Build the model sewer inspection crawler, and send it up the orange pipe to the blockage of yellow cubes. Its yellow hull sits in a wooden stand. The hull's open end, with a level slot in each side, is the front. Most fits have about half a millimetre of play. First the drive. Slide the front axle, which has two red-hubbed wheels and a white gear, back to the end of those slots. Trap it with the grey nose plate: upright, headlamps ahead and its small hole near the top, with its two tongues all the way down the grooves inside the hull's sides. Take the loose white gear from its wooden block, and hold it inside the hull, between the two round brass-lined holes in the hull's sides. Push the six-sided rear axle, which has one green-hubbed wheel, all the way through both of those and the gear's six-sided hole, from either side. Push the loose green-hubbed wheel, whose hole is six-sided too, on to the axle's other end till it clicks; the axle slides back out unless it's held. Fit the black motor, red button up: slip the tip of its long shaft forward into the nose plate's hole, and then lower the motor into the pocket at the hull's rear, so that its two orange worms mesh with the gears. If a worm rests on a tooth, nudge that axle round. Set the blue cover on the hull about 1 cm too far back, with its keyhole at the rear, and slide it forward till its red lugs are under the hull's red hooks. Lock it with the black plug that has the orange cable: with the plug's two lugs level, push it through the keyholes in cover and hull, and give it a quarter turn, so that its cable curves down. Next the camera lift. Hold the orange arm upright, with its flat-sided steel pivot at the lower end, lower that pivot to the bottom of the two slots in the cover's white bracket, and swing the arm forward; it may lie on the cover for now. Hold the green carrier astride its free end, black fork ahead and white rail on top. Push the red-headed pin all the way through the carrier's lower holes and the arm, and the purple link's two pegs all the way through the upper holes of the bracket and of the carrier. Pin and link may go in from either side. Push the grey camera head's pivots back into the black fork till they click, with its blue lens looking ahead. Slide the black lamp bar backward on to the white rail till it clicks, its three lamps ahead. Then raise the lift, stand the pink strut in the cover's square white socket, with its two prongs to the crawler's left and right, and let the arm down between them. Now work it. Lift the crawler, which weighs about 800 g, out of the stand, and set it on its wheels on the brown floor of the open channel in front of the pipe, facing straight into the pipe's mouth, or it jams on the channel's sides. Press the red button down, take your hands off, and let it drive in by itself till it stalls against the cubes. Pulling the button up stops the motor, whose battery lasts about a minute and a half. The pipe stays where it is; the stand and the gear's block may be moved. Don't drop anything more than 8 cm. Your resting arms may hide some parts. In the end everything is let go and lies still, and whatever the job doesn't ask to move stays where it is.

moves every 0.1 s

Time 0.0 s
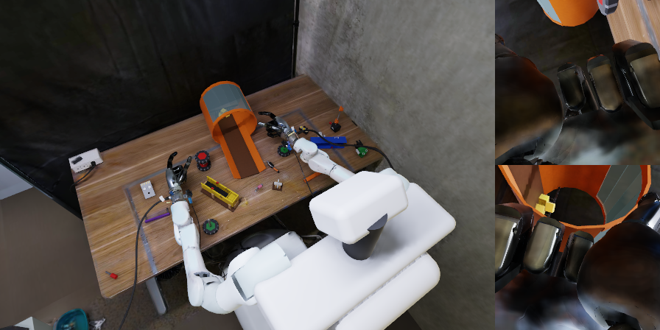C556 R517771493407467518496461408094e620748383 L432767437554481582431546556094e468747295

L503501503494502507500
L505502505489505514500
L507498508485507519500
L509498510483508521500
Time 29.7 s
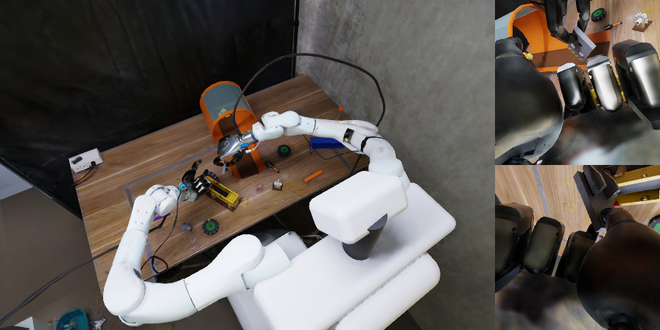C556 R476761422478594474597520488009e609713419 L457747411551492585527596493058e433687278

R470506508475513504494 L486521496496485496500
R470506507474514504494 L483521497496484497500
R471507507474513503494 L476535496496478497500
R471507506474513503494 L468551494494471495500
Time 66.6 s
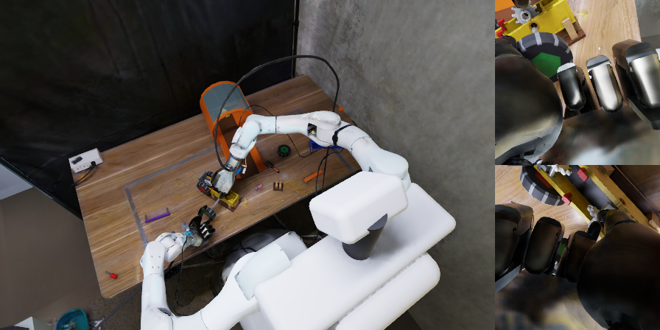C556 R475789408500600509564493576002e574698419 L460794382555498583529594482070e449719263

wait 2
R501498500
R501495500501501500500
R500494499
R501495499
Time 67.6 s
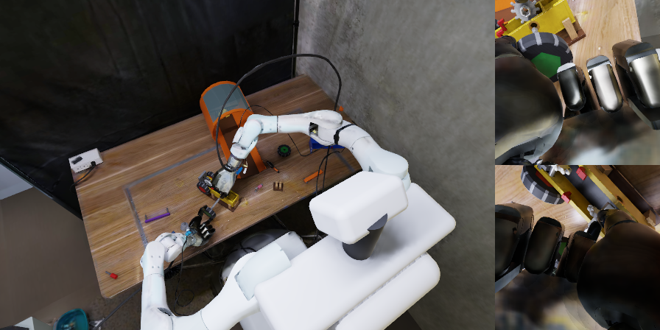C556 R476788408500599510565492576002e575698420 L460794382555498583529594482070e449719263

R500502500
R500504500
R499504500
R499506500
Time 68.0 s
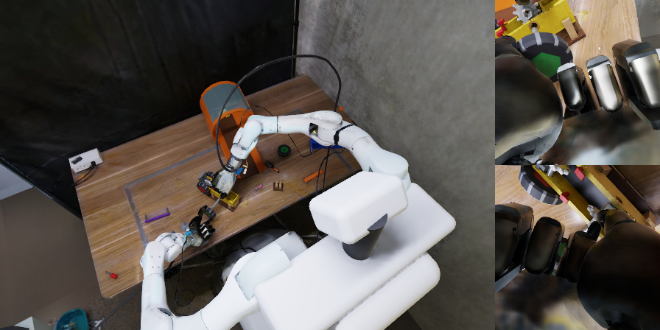C556 R476789408500599510565492576002e576699420 L460794382555498583529594482070e449719263

R499507499
R500507499
R500509499
R500500500
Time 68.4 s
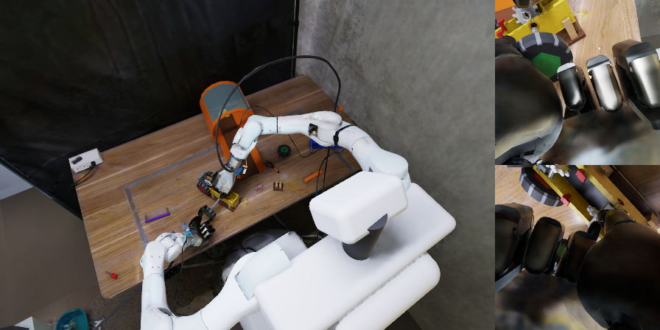C556 R476789408499600510565493576002e575699419 L460794382555498583529594482070e449719263

R500500500
hold
hold
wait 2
R501500498502500501500
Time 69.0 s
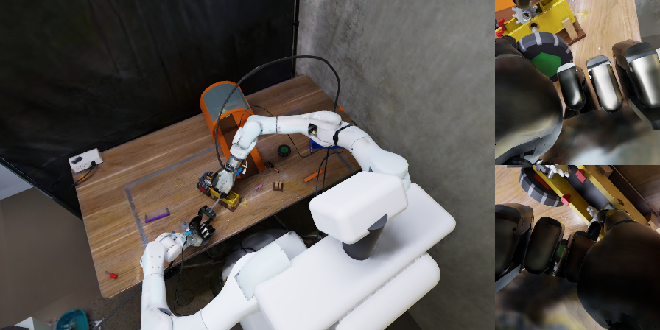C556 R476789408500599511565492575002e575699419 L460794382555498583529594482070e449719263

R502500497505501501500
R502500498503501498500
R502500498500500494500
R501500498497500494500
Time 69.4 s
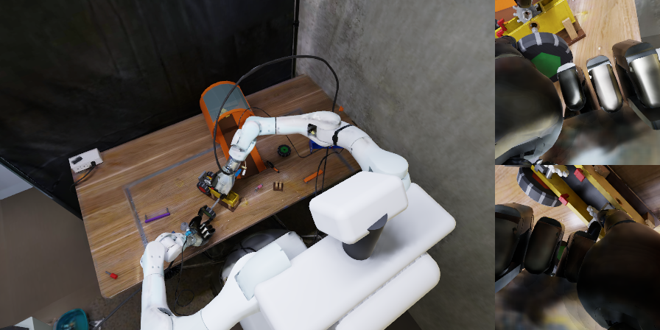C556 R476789408504599513565488575002e574699419 L460794382555498583529594482070e449719263

R500500498494500496500
R500501499494500501500
R500501501495500505500
R501501501499500506500
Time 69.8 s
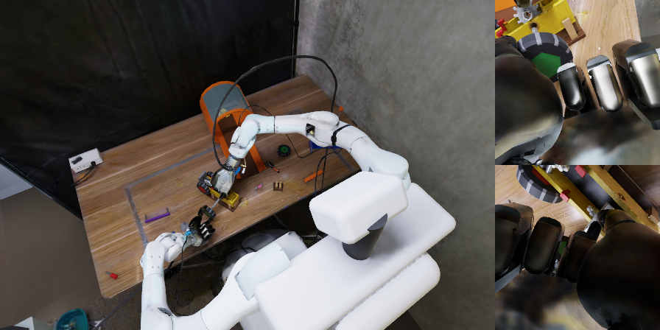C556 R476789407501600506565494576002e573698418 L460794382555498583529594482070e449719263

R502502502503501506500
R501501500506500503500
R501501500506500499500
R501501500504500495500
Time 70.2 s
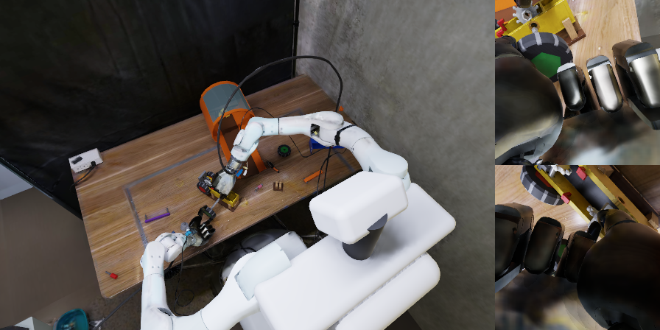C556 R476789407499599513565490575002e576699420 L460794382555498583529594482070e449719263

R502501500502500493500
R502501500497500494500
R502501500494500496500
R501502500494500501500
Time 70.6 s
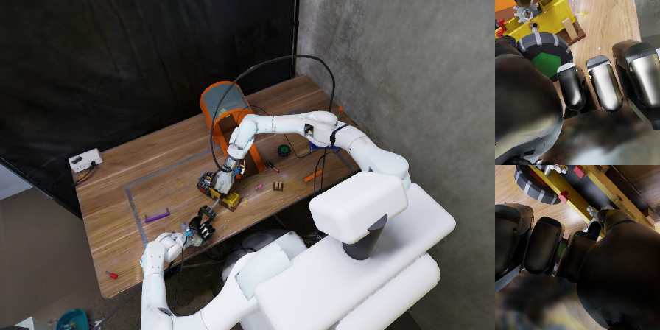C556 R476789407505599509565489575002e571697418 L460794382555498583529594482070e449719263

R500502500496500504500
R501502501499501506500e518501508
R501502501503501506500e521502509
R503502501503500501500
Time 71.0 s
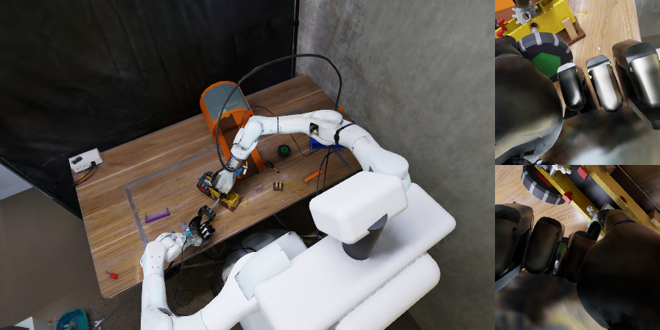C556 R475789407498600509566495575002e576698420 L460794382555498583529594482070e449719263

R503502500502500496500
R502505500501500496500
R501508500
R502509500
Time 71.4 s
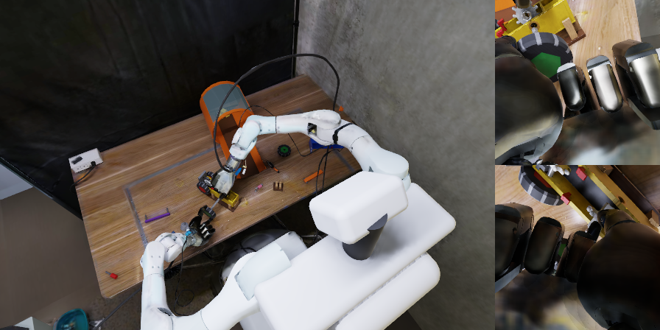C556 R475789407501600509565492575002e574697419 L460794382555498583529594482070e449719263

R500500500
R500500500500500500500
hold
hold
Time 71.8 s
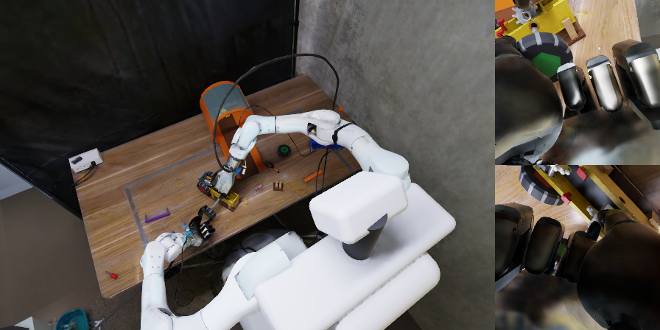C556 R475789407501600510565492575002e574697419 L460794382555498583529594482070e449719263

hold
hold
R501498500500501499500
R501495500501501498500
R501494500
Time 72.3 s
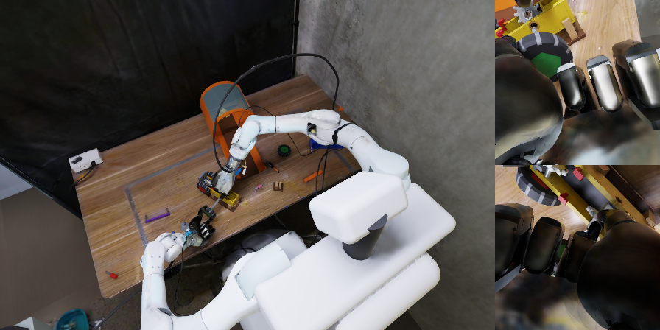C556 R476789407503599510566490575002e574697419 L460794382555498583529594482070e449719263

R499494500
R500495500
R501496500
R500497501
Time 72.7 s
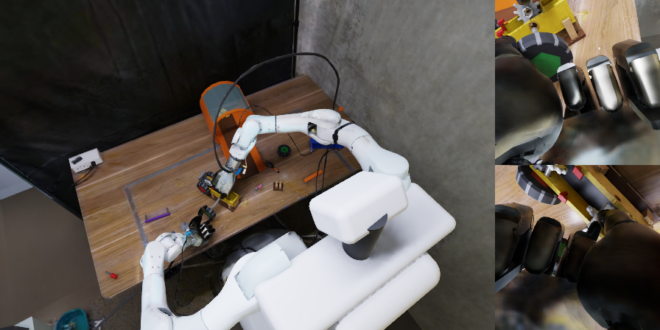C556 R477789407503599510566490575002e574697419 L460794382555498583529594482070e449719263

R499498501
R499500501
R498501500
R498502500
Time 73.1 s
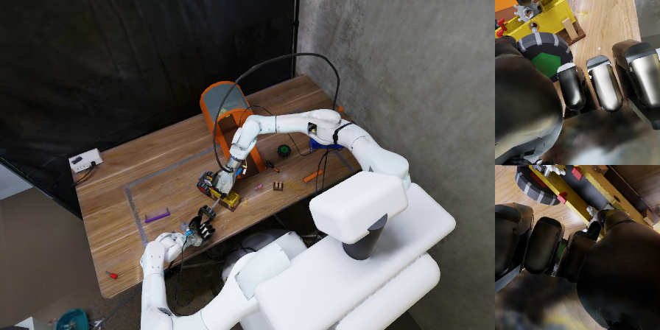C556 R477789407503599510566490575002e574697419 L460794382555498583529594482070e449719263

R498504500
R499506500
R500507499
R501509499
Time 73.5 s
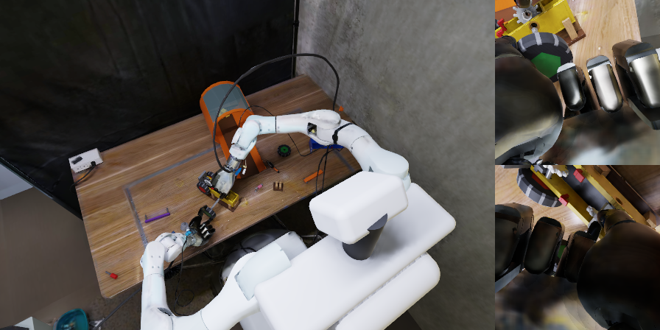C556 R476789408502599510566491575001e574697419 L460794382555498583529594482070e449719263

R500500500
R500500500
R501500500
hold
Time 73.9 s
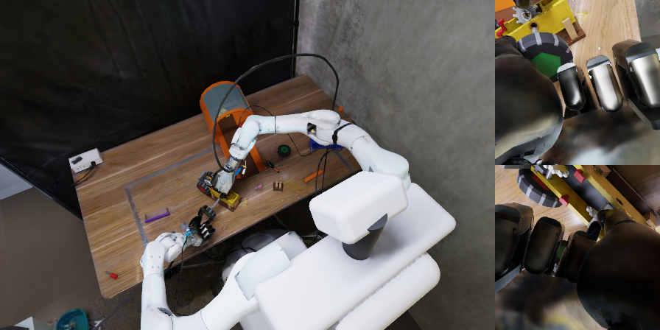C556 R476789408502599510566491575001e573697419 L460794382555498583529594482070e449719263

hold
R501502500
R501503500
R501504500
R500504500
R500504500
R500503500
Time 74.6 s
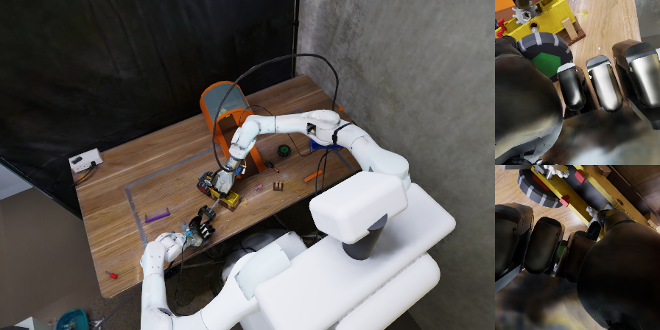C556 R476789408502600510566491575001e573697419 L460794382555498583529594482070e449719263

R501502500
R501501500
hold
R501501499
R501502499
R501502499
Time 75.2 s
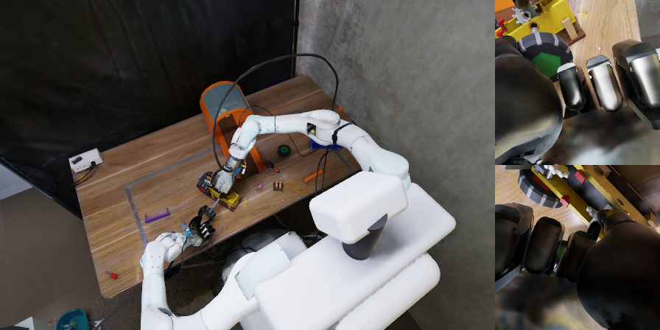C556 R476789408502599510566491575001e573697419 L460794382555498583529594482070e449719263

R502502499
R502503499
R502503499
R501503499
R501503499
R501503499
R501503500
R501504500
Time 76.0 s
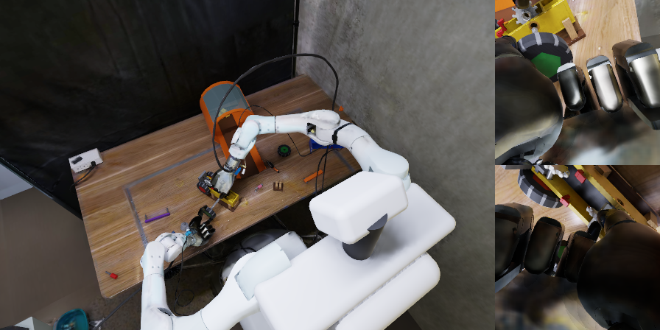C556 R475789408502599510566491575001e573697419 L460794382555498583529594482070e449719263

R502504500
R502503500
R503503500
R503503500
R503503499
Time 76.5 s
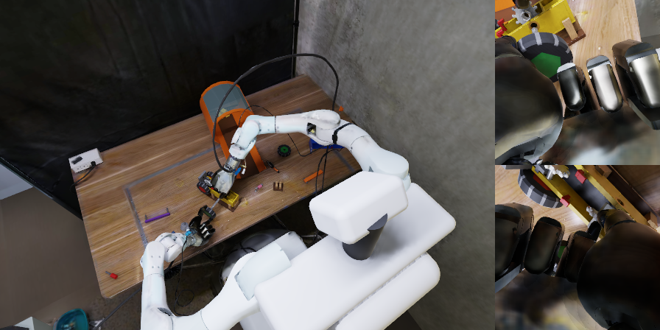C556 R475789408502599510566491575001e573697419 L460794382555498583529594482070e449719263

R503504499
R503504499
R503504498
R503504498
R502504498
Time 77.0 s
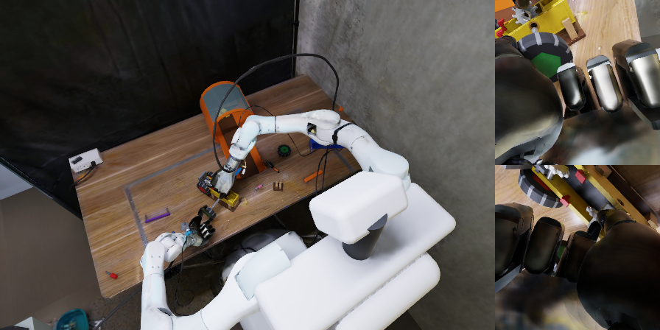C556 R475789408502599510566491575001e573697419 L460794382555498583529594482070e449719263

R502504498
R502503498
R501503498
R501503498
R501503499
R501501499
hold
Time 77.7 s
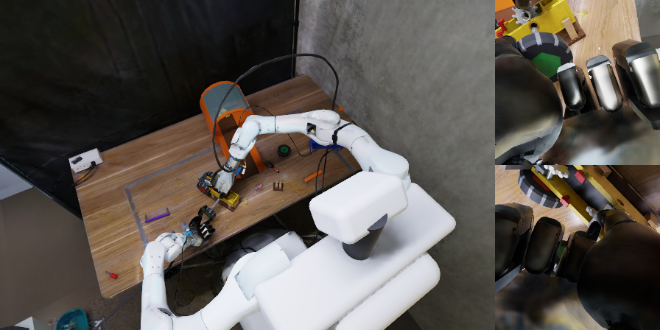C556 R475789408502599510566491575001e573697419 L460794382555498583529594482070e449719263

R501501500
hold
R502502500
R502502500
R503503501
R503503500
R503504500
R504505500
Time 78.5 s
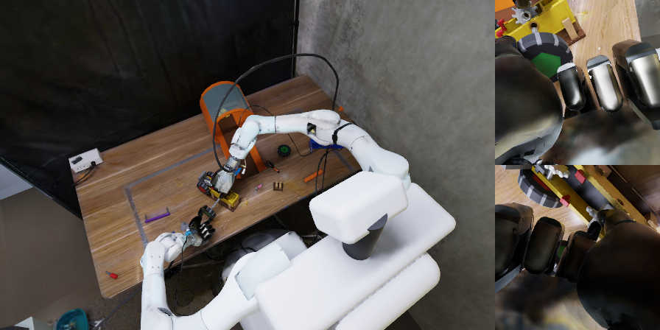C556 R476789408502599510566491575001e573697419 L460794382555498583529594482070e449719263

R504505500
R504505499
R504505499
R504505498
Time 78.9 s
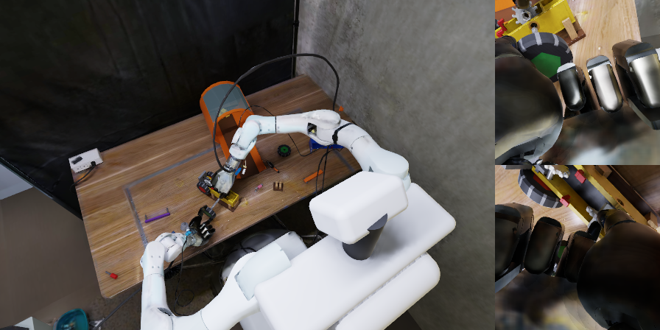C556 R476789408502599510566491575001e574697419 L460794382555498583529594482070e449719263

R504505498
R504505498
R503504498
R503504497
R503503497
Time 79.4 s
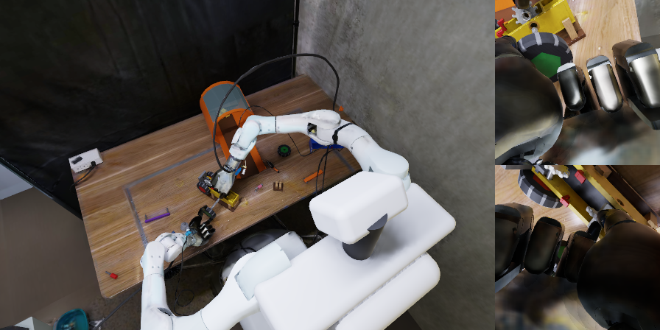C556 R476789408502599510566491574001e574697419 L460794382555498583529594482070e449719263

R502503498
R502503498
R501503498
R501502498
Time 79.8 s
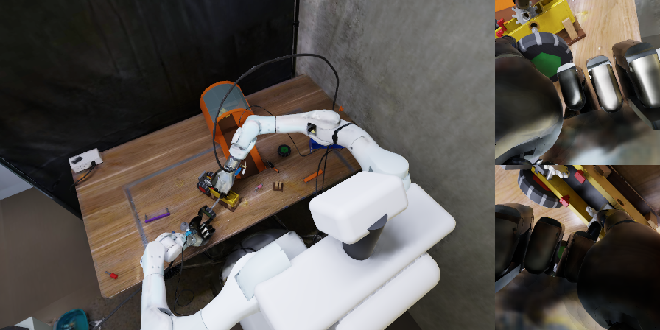C556 R476790408502599510566491574001e573697419 L460794382555498583529594482070e449719263

R501502499
R501501499
R501501499
R502501500
R502502500
R502502500
R503503500
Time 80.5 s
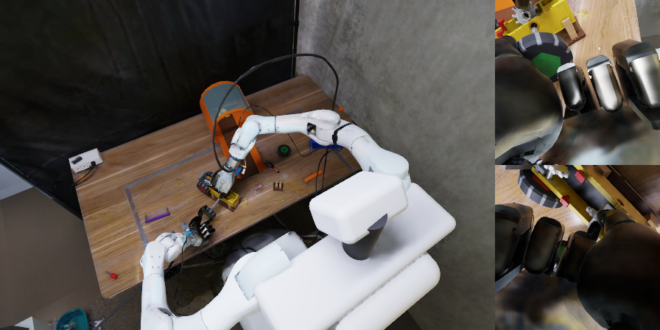C556 R476789408502599510566491575001e573697419 L460794382555498583529594482070e449719263

R503503500
R503503500
R504505500
R504507500
R504507499
R504506499
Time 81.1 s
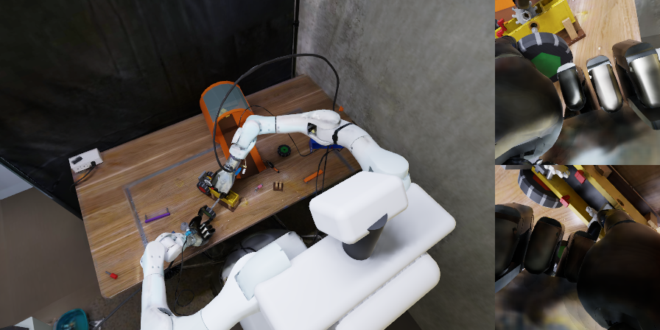C556 R476790408502599510566492575001e574697419 L460794382555498583529594482070e449719263

R504505498
R504504498
R504503498
R503502497
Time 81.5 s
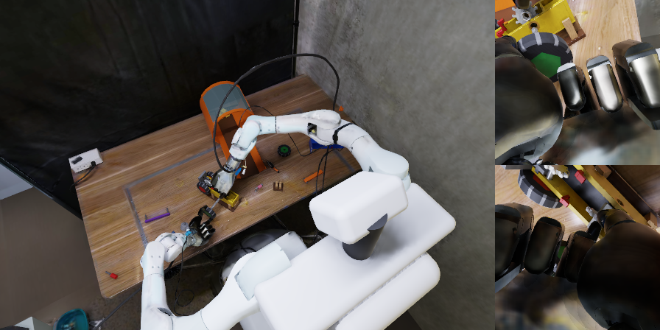C556 R476790408502599510566491575001e574697419 L460794382555498583529594482070e449719263

R503502497
R503502497
R502503497
R502503497
R501503498
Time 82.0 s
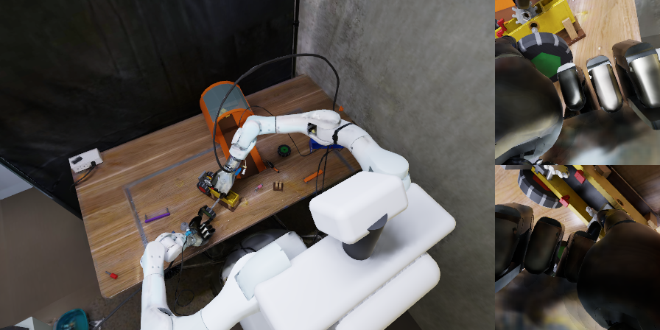C556 R476790408502599510566491574001e574697419 L460794382555498583529594482070e449719263

R501503498
R501502498
R501501499
R501500499
hold
R501501500
R502502500
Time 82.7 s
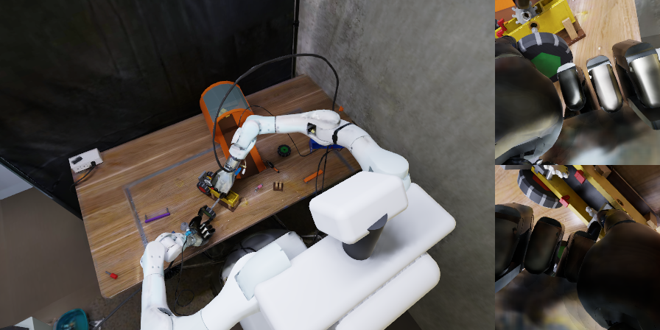C556 R476790408502599510566491575001e573697419 L460794382555498583529594482070e449719263

R502503500
R502503500
R503503500
R503503500
R503504499
R504504499
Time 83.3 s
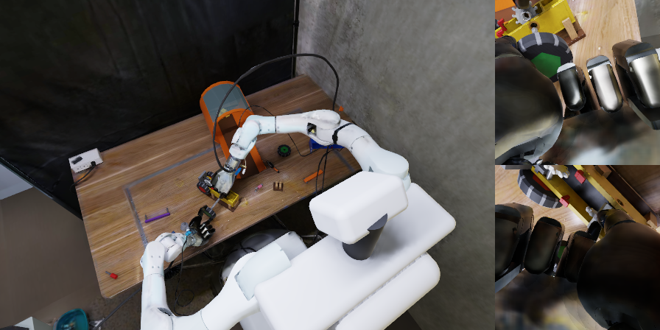C556 R476790408502599510566491575001e574697419 L460794382555498583529594482070e449719263

R504504499
R504504498
R504504498
R503504498
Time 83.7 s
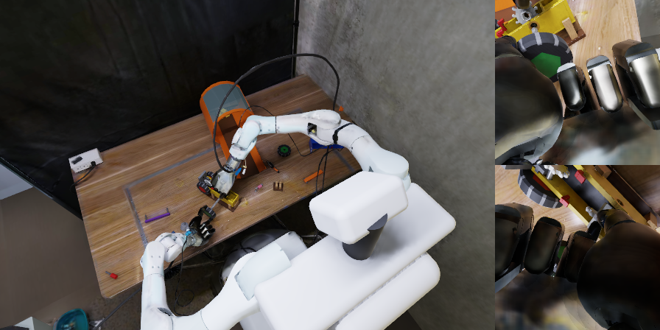C556 R476790408502599510566491575001e574697419 L460794382555498583529594482070e449719263

R503504497
R503504497
R502504497
R502504497
R502503497
R501502497
R501501497
R501500498
hold
R501500499
hold
R501501499
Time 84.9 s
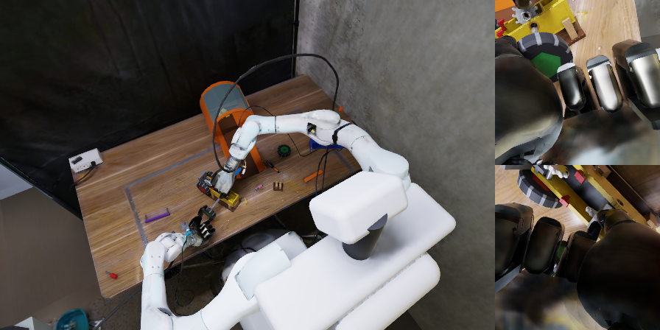C556 R476790408502599510566491574001e573697419 L460794382555498583529594482070e449719263

R501503500
R502504500
R502504500
R502504500
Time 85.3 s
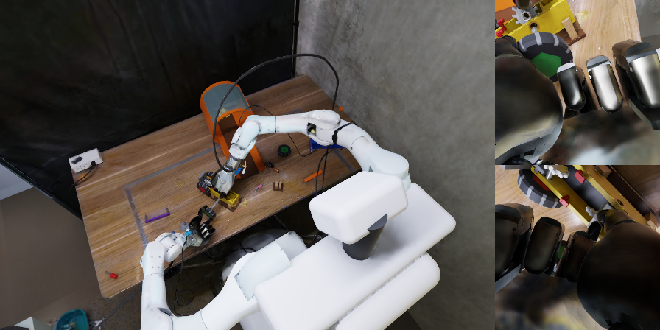C556 R476790408502599510566491575001e573697419 L460794382555498583529594482070e449719263

R503503500
R503503499
R503503499
R504503499
R504503498
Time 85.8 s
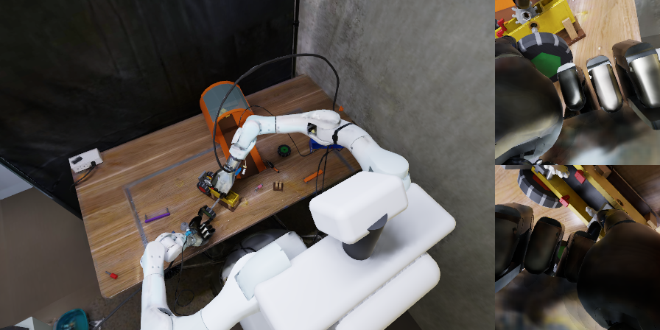C556 R476790408502599510566491575001e574697419 L460794382555498583529594482070e449719263

R503504498
R503504498
R503504497
R502504497
R502503497
R502503497
R501503497
R501503497
R500502497
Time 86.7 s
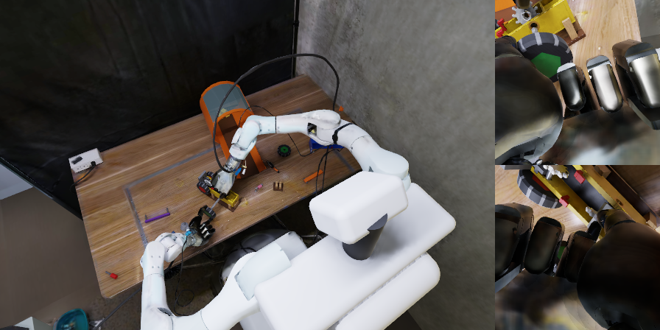C556 R476790408502599510566491574001e574697419 L460794382555498583529594482070e449719263

R500500497
R500499498
R500499498
R500499499
R500501499
R500503499
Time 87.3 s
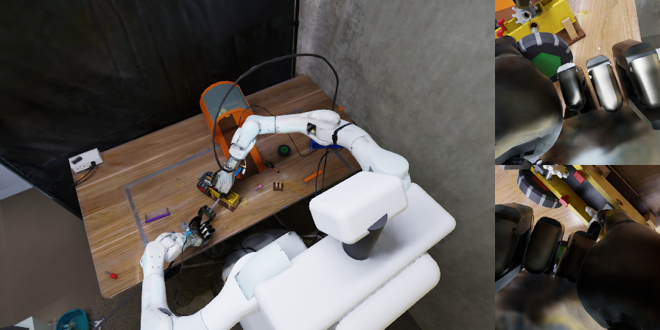C556 R476790408502599510566491575001e573697419 L460794382555498583529594482070e449719263

R500503500
R501503500
R501502500
R502501500
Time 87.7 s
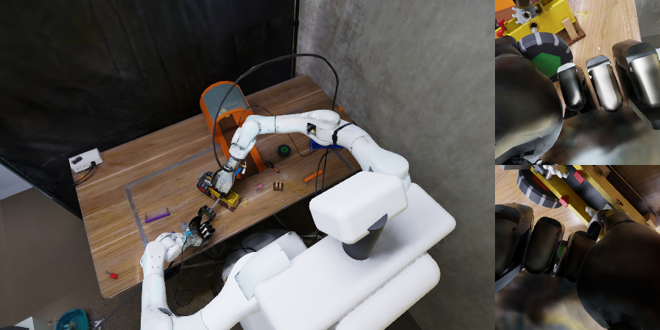C556 R476790408502599510566491575001e573697419 L460794382555498583529594482070e449719263

R502501499
R502501499
R502503499
R503504499
R503505498
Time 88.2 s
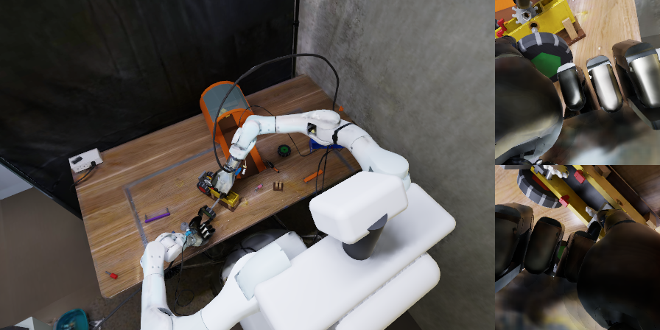C556 R476790408502599510566491575001e574697419 L460794382555498583529594482070e449719263

R502504498
R502504497
R502503497
R502503497
R501502497
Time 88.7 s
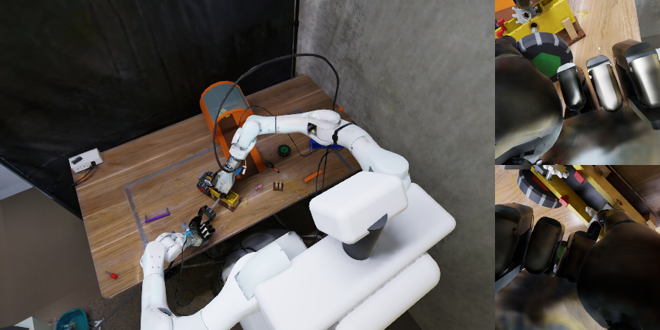C556 R476790408502599510566491574001e574697419 L460794382555498583529594482070e449719263

R501501497
R500501497
R500501497
R500501497
R499500497
R499500498
R499499498
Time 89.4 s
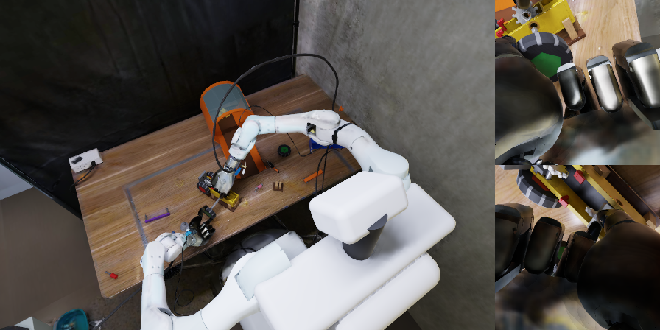C556 R476790408503599510566490574001e573697419 L460794382555498583529594482070e449719263

R499499499
R500500499
hold
R500501500
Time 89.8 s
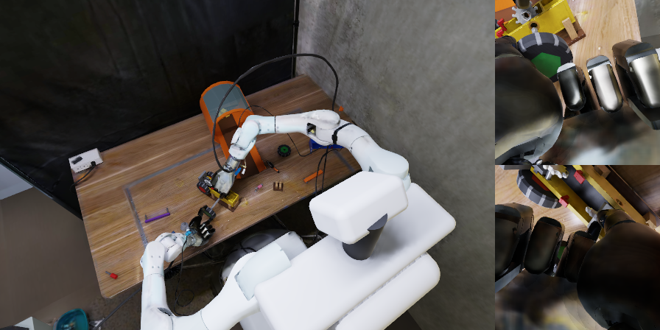C556 R476790408503599510566491575001e573697419 L460794382555498583529594482070e449719263

R501501500
hold
R501502499
R502502499
R502503499
